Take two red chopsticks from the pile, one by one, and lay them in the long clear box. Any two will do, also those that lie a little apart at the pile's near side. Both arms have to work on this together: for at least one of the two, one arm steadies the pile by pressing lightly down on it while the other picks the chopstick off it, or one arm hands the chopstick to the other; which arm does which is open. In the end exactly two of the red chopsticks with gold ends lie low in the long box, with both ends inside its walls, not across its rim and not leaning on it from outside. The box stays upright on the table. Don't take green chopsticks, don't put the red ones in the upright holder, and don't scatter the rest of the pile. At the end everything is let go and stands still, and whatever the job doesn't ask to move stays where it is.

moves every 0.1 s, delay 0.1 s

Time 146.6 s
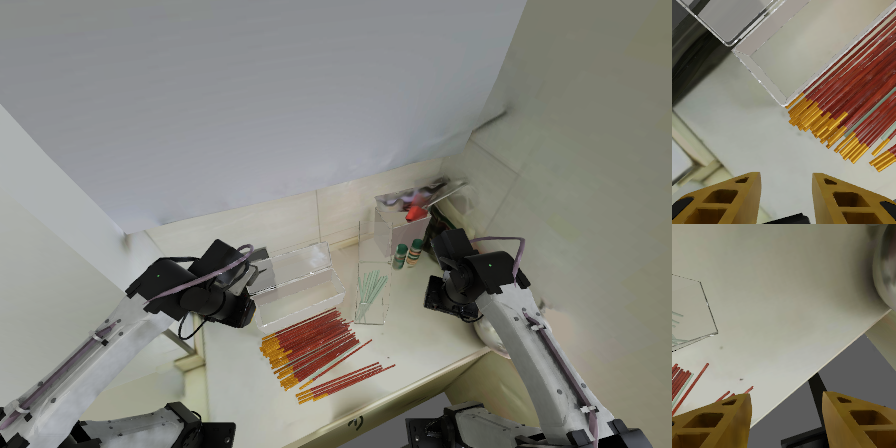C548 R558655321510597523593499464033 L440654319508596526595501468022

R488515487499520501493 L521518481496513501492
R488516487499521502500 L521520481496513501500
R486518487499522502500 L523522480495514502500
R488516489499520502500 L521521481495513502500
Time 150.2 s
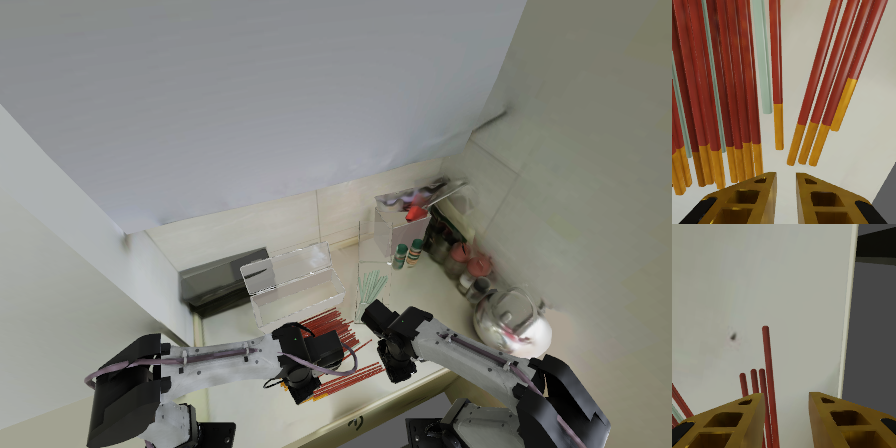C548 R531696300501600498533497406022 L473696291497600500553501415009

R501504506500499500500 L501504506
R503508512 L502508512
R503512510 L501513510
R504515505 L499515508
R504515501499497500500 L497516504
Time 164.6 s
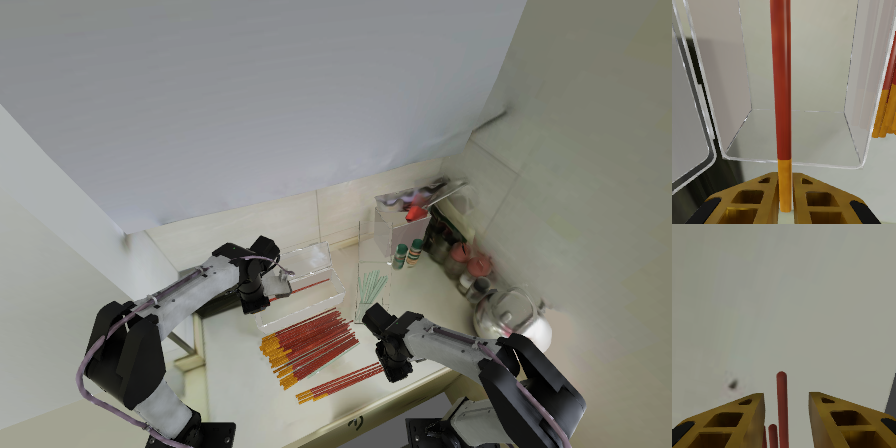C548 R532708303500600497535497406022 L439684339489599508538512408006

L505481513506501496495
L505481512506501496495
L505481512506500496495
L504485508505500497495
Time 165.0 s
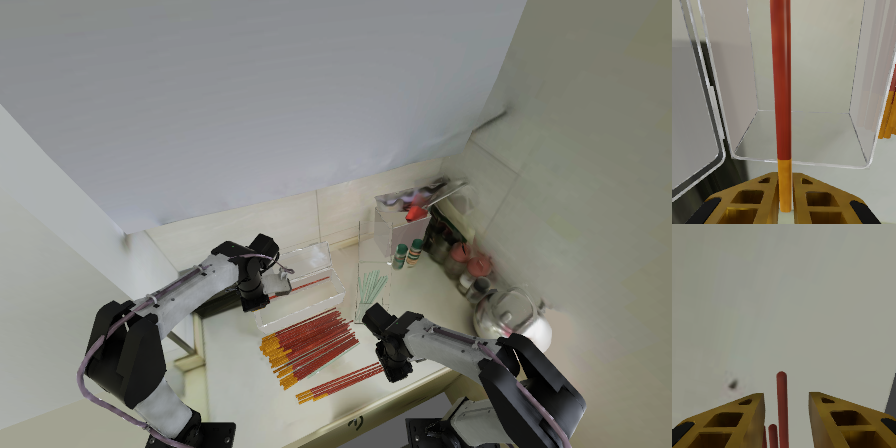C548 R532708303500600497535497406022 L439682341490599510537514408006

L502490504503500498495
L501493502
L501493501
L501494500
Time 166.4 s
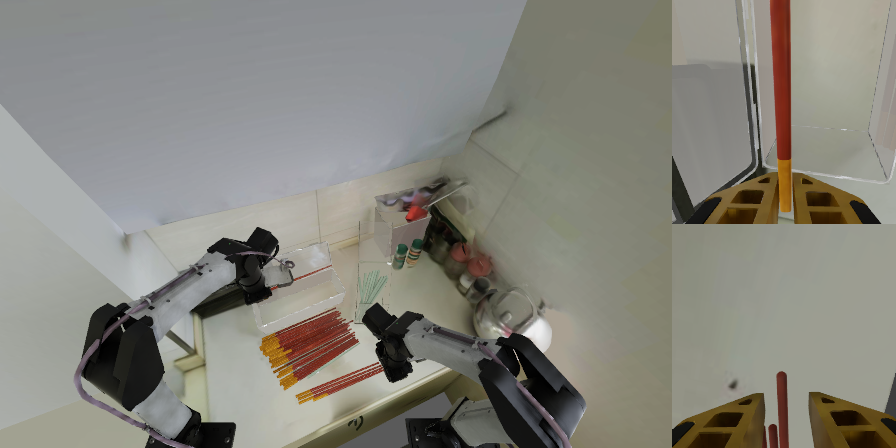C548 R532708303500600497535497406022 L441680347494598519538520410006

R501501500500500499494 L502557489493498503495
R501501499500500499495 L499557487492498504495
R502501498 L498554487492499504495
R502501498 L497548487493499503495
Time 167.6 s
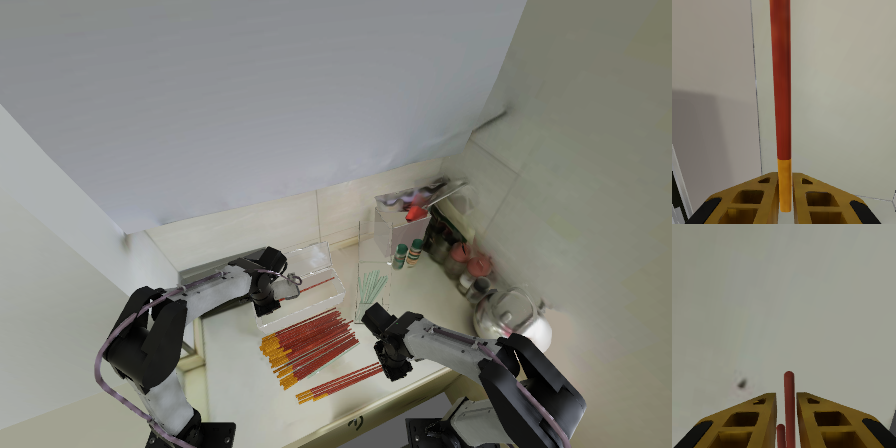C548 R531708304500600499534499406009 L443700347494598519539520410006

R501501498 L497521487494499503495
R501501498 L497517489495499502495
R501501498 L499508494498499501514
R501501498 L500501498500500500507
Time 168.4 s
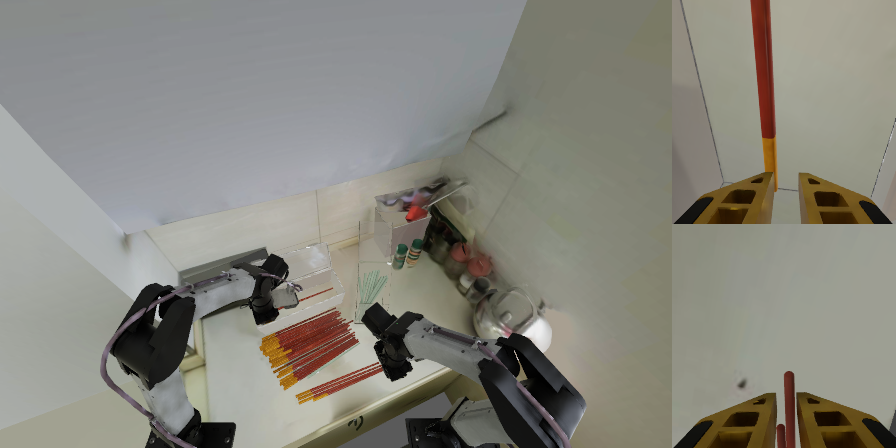C548 R531708304500600499534499406009 L441704341488599508539512409012

R501501498 L508436515508500496500
R501501498 L507450514508500496500
R501501498499499500490 L509459500507500496500
R501501498499499500490 L511464484503499497500
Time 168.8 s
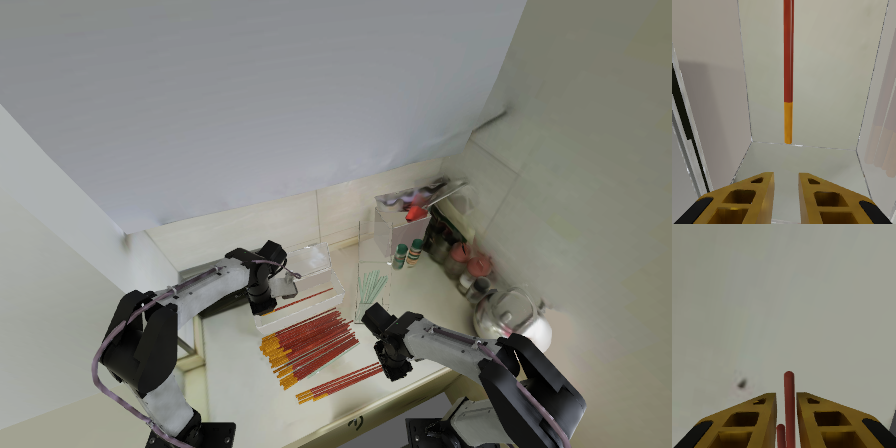C548 R531708304500600499534499406007 L442691342489599509540513409012

R501501498 L513462478503498496500
R501493498 L515468474504497495500
R501485498 L516475470503496494500
R500477500 L515483462501496495500
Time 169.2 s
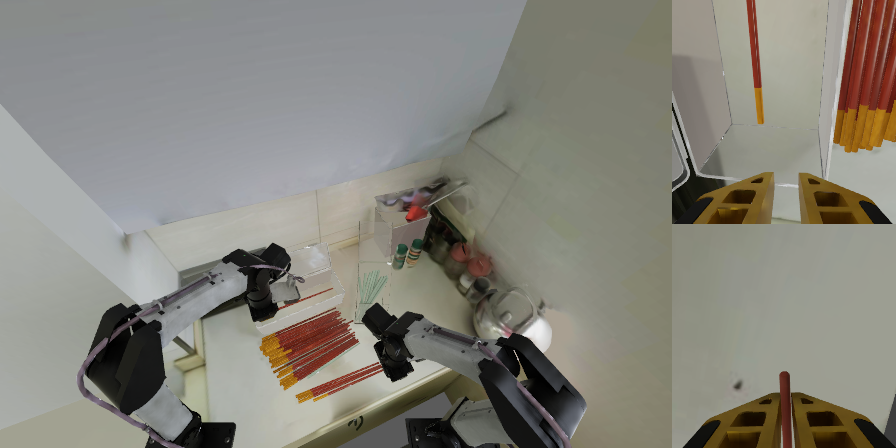C548 R532708302502600497534496406004 L446684334490599510540513409012

R493477509504500503496 L508490470499496497500
R482468518507499505496 L508492469498495497500
R475461521507498506496 L509491465498495496500
R470456523508497506496 L511490457498495496500
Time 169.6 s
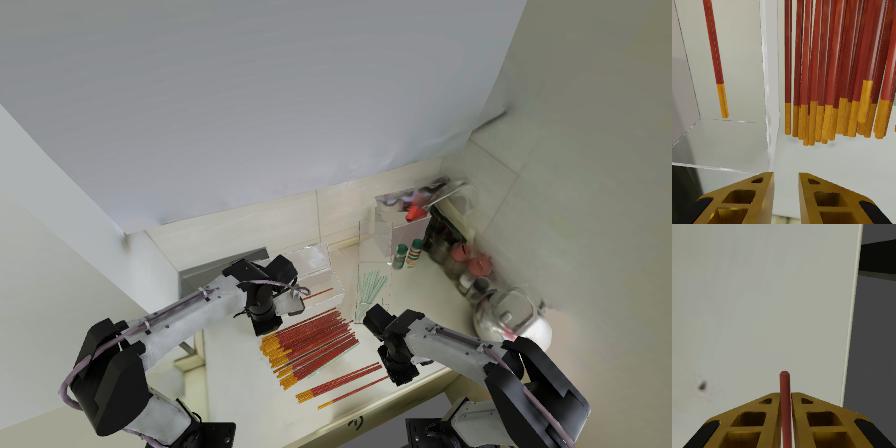C548 R534704299506599491534490407004 L450682324491599508541511410012

R475465521508498507496 L509490469499495496500
R470471521507497506496 L508491469499494496512
R465473520505496505496 L508493465498494496512
R456472523505495505496 L510492457497495496506
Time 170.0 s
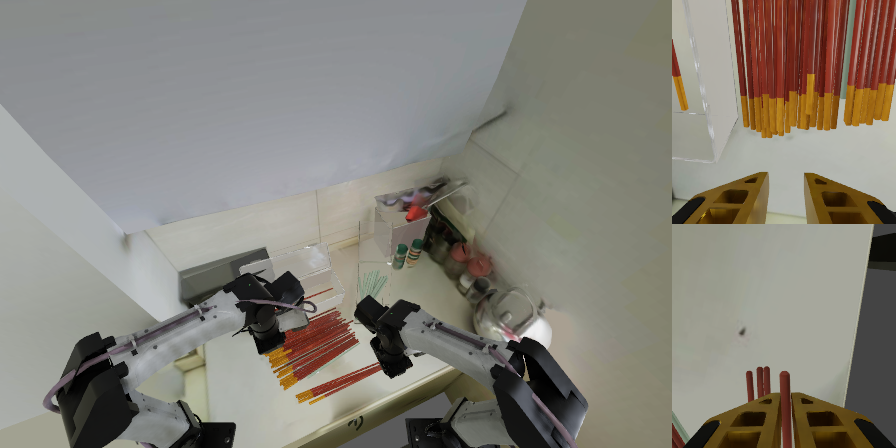C548 R528697302505600494538492408004 L454681312492600506544509410021

R466478519505497505496 L508492469498495496500
R467479517505497505496 L507492470498495496500
R468478517504496504496 L506493470497495497500
R464477518504496505496 L506493469497495497500
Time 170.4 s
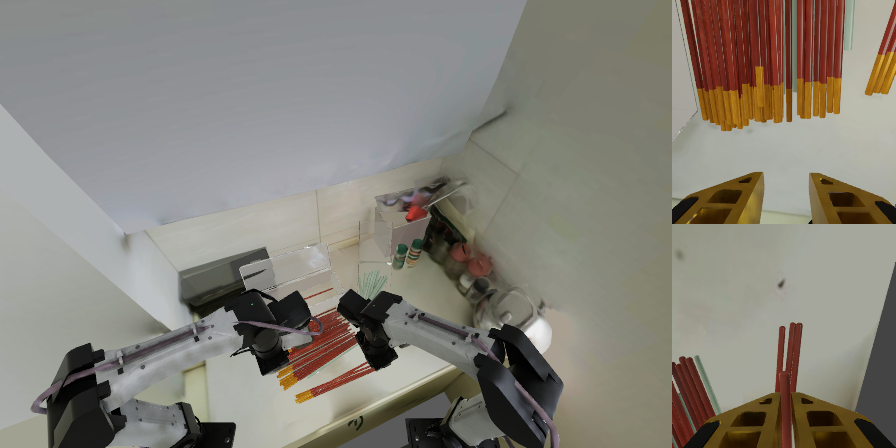C548 R519693305505600494543493410004 L457680302494600504545506411024

R468479517504497505496 L506493473498495497500
R473481515504497505496 L504494478498495497500
R476482513504498505496 L502494482498496497500
R478482512504498505496 L500494486498496498500
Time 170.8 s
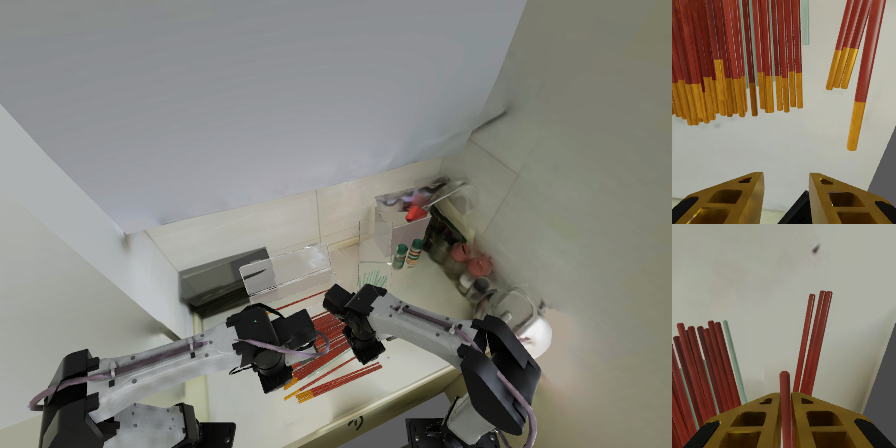C548 R512690308505600495546493412004 L460680294495600502548504412024

R479483512504498505496 L500494488499497498500
R480483512504498504496 L500495489
R481484511503498504496 L500494489
R481483511504498505496 L499494490
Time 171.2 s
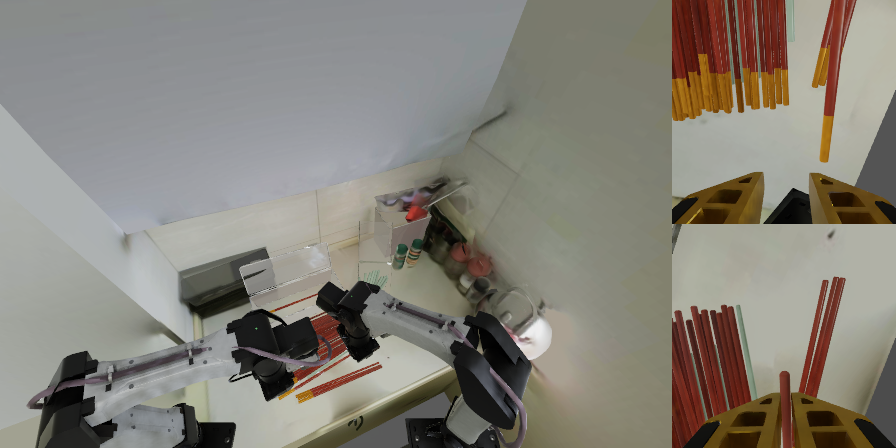C548 R509689309505600495548493413004 L461679290496600501550503413024

R482484511504499505496 L499494491
R484484510504499505496 L498495493
R487486509503499504496 L497495495
R488486509503499504496 L497495497
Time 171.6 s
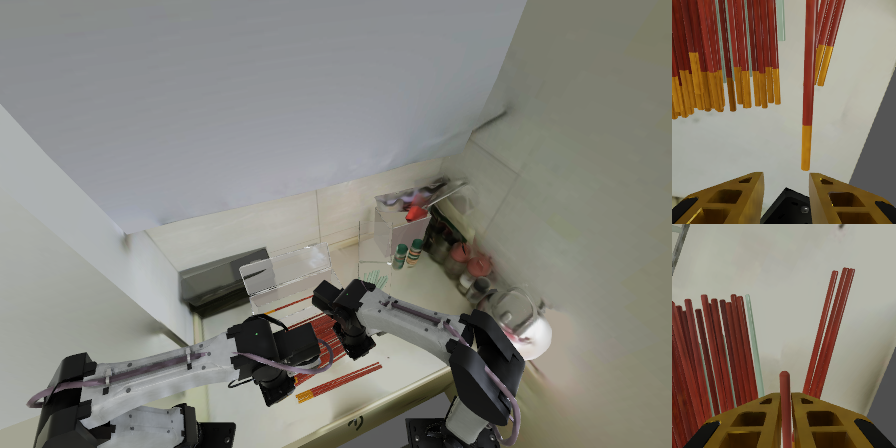C548 R507688309505600495549494413004 L462679288496600501550503414024

R488487509504500505496 L497495497
R488487509504500505496 L497495497
R489487509504500505496 L497495497
R491488507503499504496 L498496498
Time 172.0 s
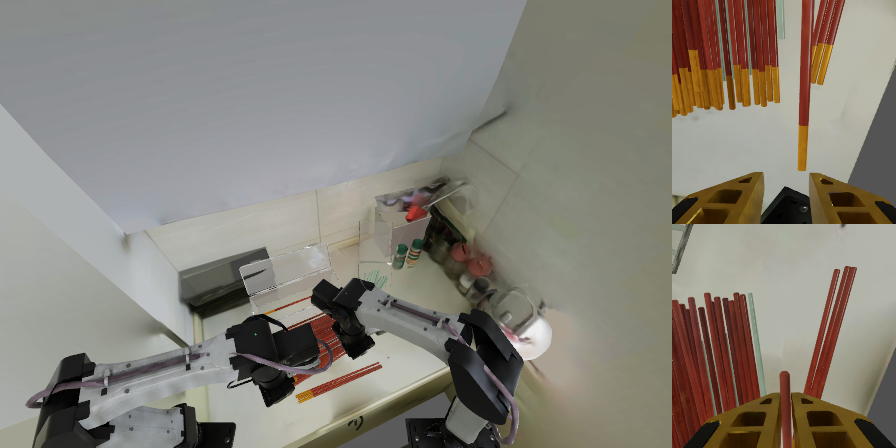C548 R506688310504600496549494413004 L461679288496600501551503414024

R494492504502500503496 L498498499
R497495502
R499497501
R499497500
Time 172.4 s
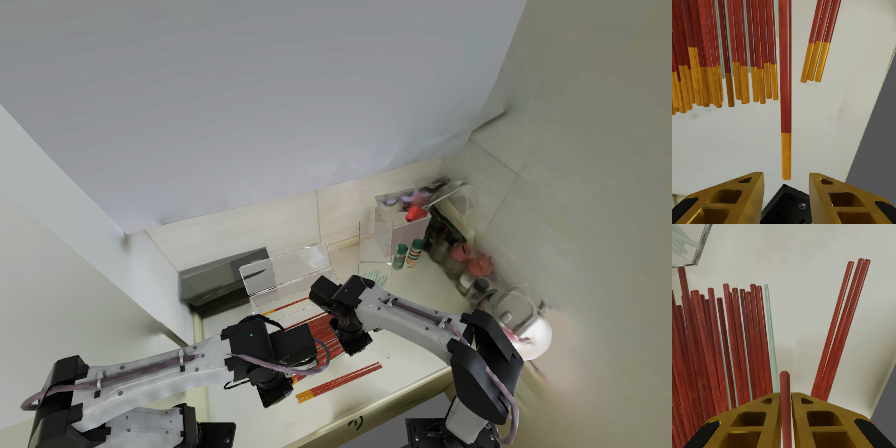C548 R504686312502600498549497413004 L461678287497600501551502414024

R499497500
R499498500
R499498500
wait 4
L500500502
L500500505499501500500
L500506504
L501513504
L500519502
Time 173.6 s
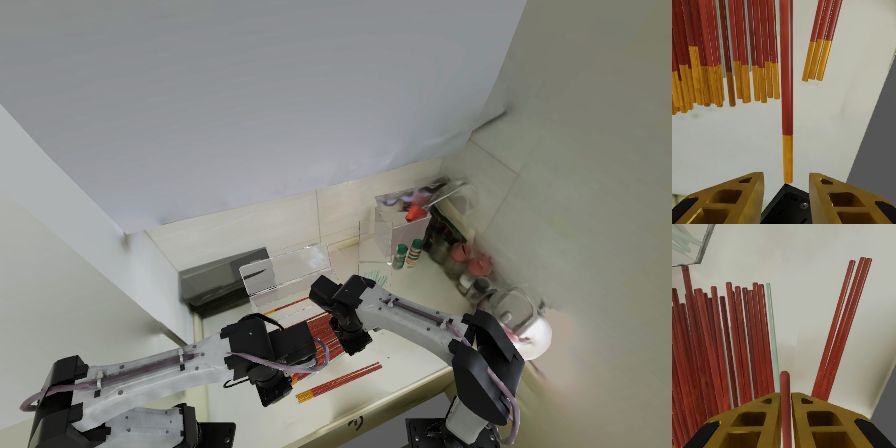C548 R504685312501600498549498413004 L460679288497600500550501413024

L501520502
L501516502
L502511502
L502507502
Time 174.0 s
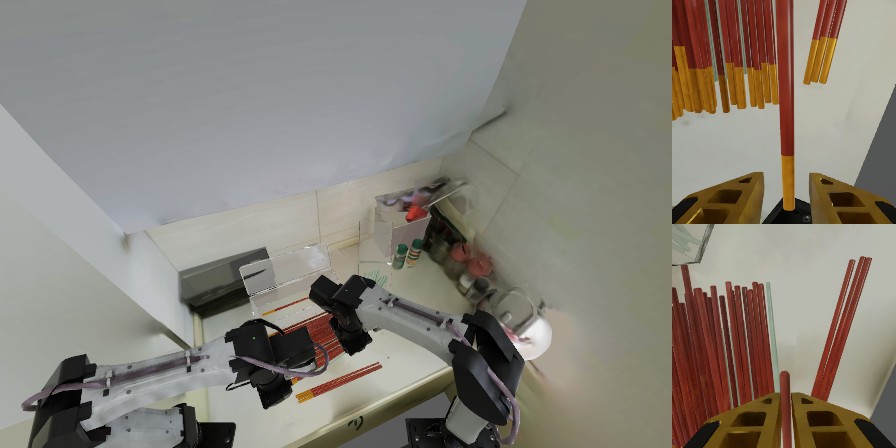C548 R504685312501600498549498413004 L460684288497600500550501413024

L502506502
L502505502
L503504503
L503504503500500500476
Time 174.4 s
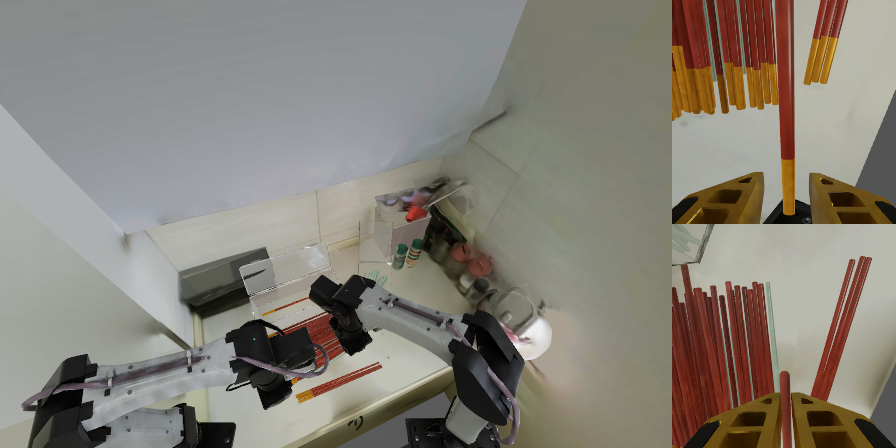C548 R504685312501600498549498413004 L460684288497600500550501413024

L503504503500500500476
L502503502500500501494
L501503502500500501495
L501502502500500501495
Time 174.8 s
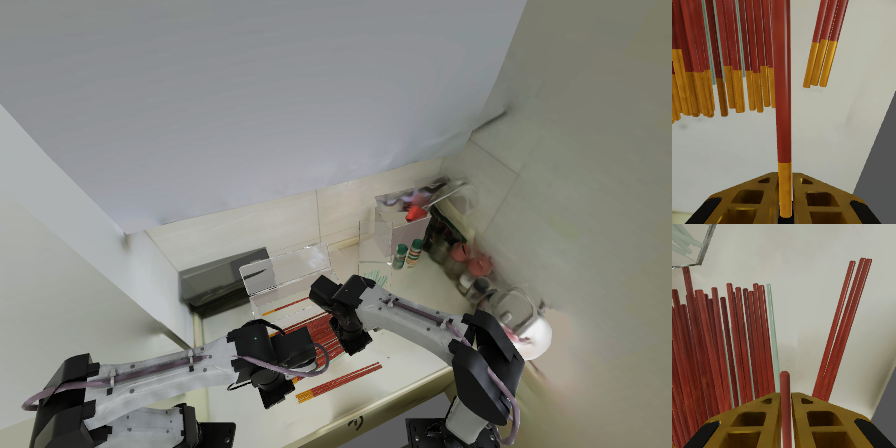C548 R504685312501600499549498413004 L460685288498600500550501413006

L500501501500500501495
hold
hold
R499495499499499500526 L488498500
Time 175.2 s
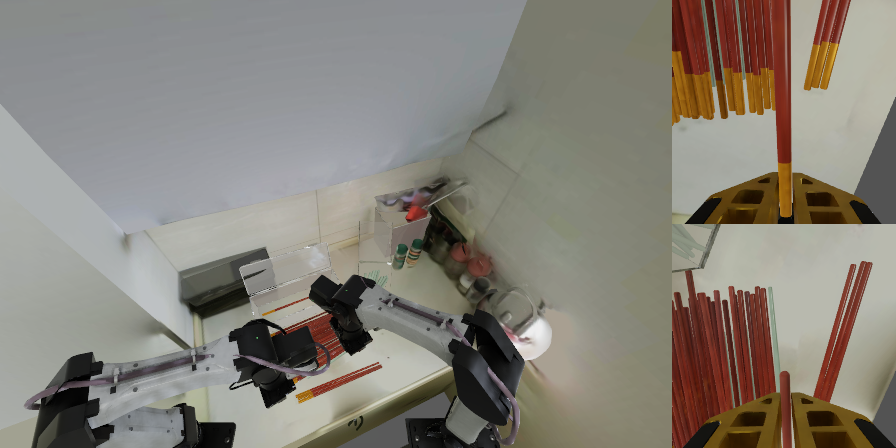C548 R504685312502600499549498413004 L461685288497600499550501413006

R499491499499499500526 L477496499
R500485500500499500518 L468493508501501500495
R503483501 L466487518503502498495
R504483502 L471487522504503498495
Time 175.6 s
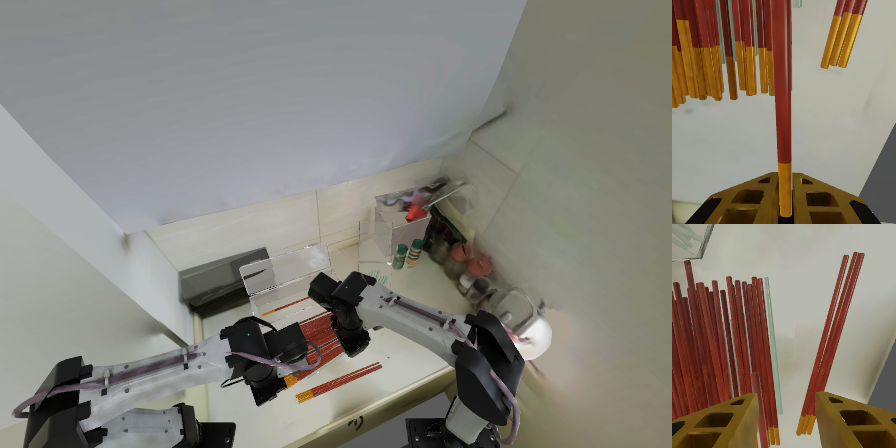C548 R503682311501600497549497413029 L454685290495600498551501414005

R510485503 L478491528504505500495
R516488503 L485493535505507501495
R521489502 L489493540505507501495
R525492503 L494490544506508501495
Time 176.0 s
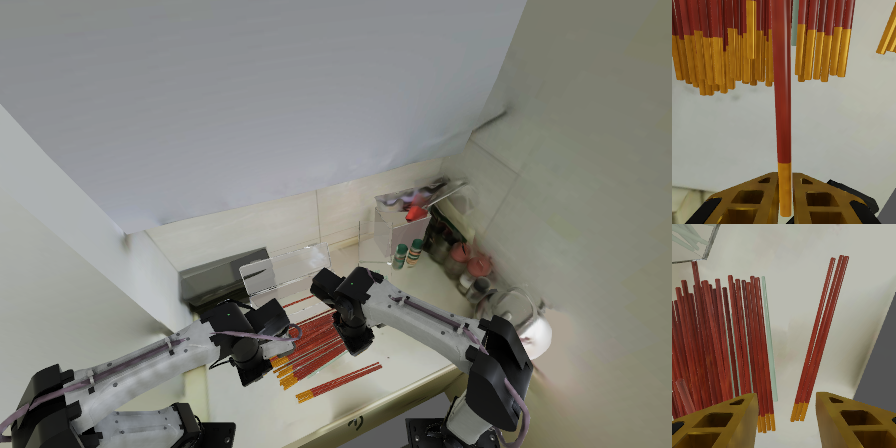C548 R505676310499600497550498413029 L446684299494600499551502414006

R528495503 L497487548507508499495
R530499501500500497500 L498486549508507499495
R533503499499499496500 L497486549508507500495
R533505498498499495500 L497487549508507500495
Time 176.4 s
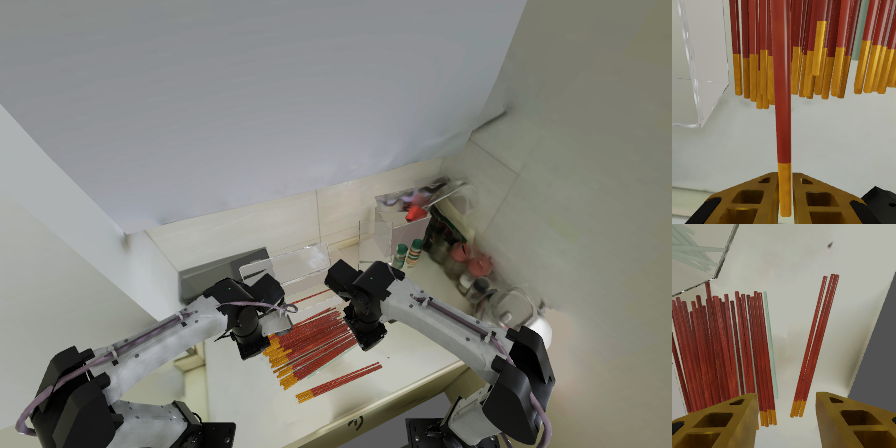C548 R511671311496600500549502413029 L443683313493600502548505412006

R533505497498499495500 L497487549508507500495
R529505497498499495500 L496487546508506500495
R525506497498498495500 L497487541507506500495
R521507498498498495500 L498487536507505500495
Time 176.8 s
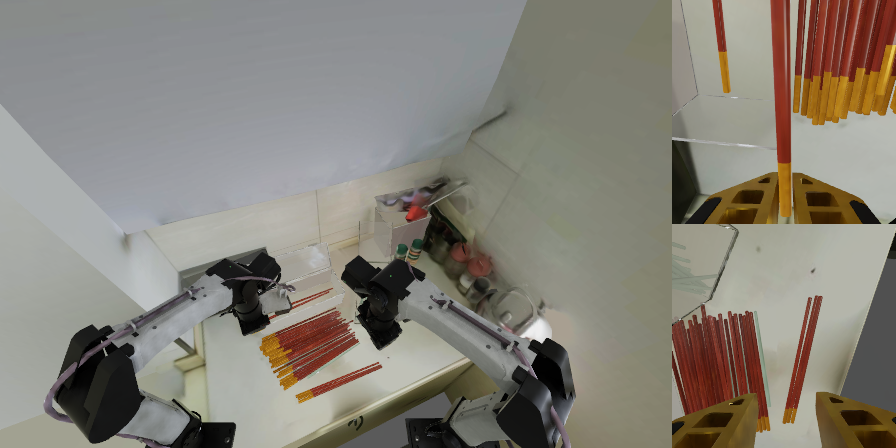C548 R519669311497600500549502413029 L441683326492600505544509411006

R519509498498499495500 L500487531506504500495
R518509498497499495500 L500488526506503500495
R516509498497499495500 L501488520506502499495
R515509498498499495500 L501488517506502499495
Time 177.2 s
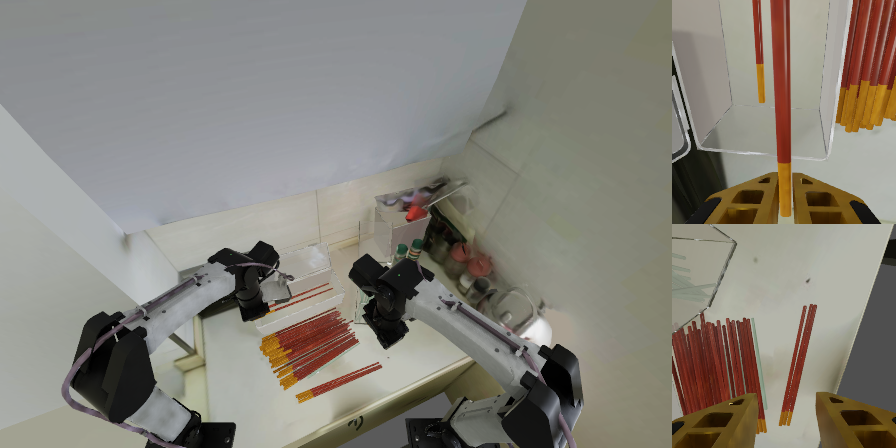C548 R522668311497600500549502413029 L440682334491599508541511409006

R514509497498500495500 L501488517506501499495
R514509497498500495500 L501488518505501499495
R514509498497500495500 L501489518505500499495
R515509498497500495500 L501489518505500499495
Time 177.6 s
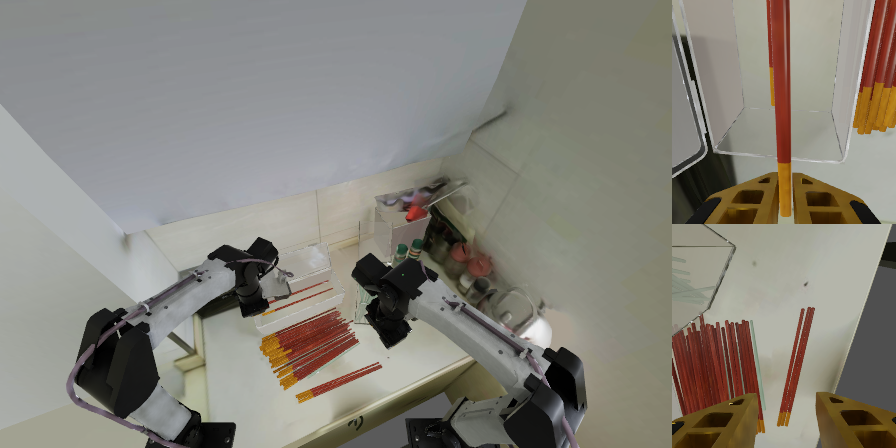C548 R523668311496600500550502413029 L439682337491599509539512409006

R514509498498500495500 L501489516505500499495
R512509498498500495500 L501488514505500499495
R512510497498500495500 L502488511505500499495
R511510498497500495500 L503488509505500499495
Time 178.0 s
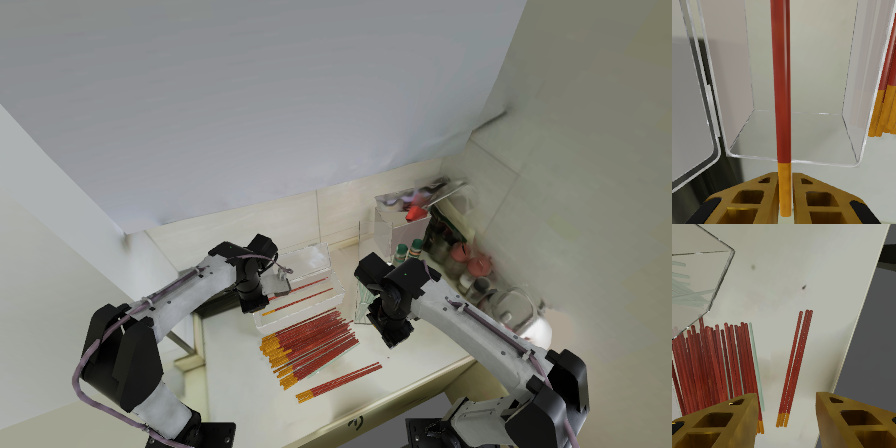C548 R524667311496600500550502413029 L439682339491599509539512409005

R511510498497500495500 L502489508505500499495
R511510498498500495500 L502489508505500499495
R508509499498500496500 L503489508505500499495
R506506500499500497500 L502490507504500499495
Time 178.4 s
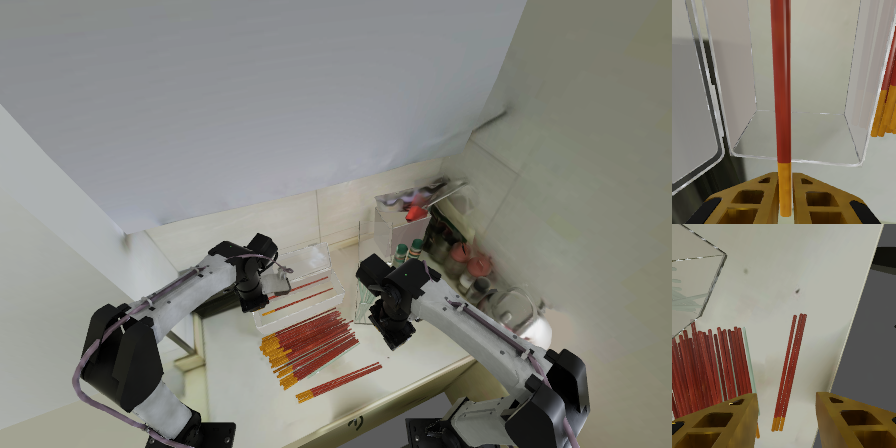C548 R526669310498600498550499413029 L439681340491599510539513409005

R504503502 L502492505503500499495
R503502501 L501495502
R502502501 L500497500
R501502501 L500498500
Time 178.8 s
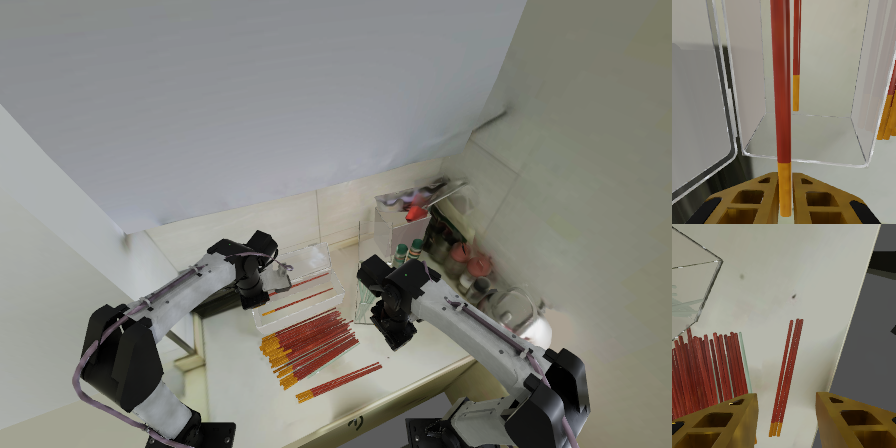C548 R527669310500600498550499413029 L439680342491599512539515409005

L500498500
L500498500
L500498500
L500498500
L500498500
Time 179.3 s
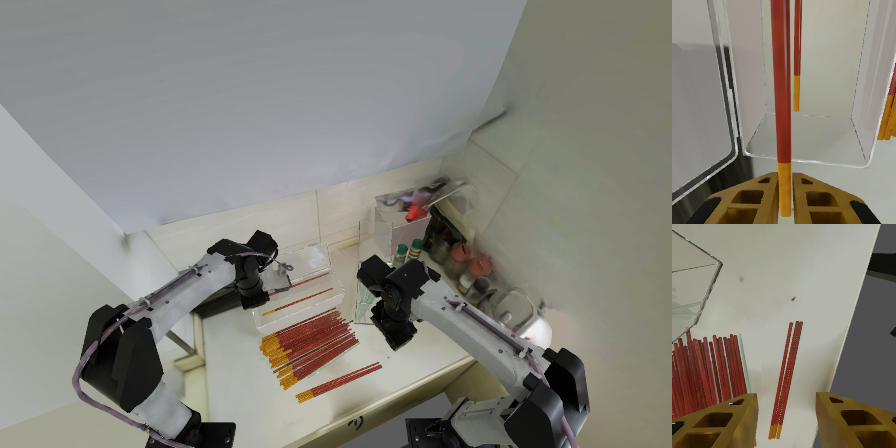C548 R527670311500600498550498413029 L439680342491599513539515409006

hold
hold
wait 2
L505509501
L509518502
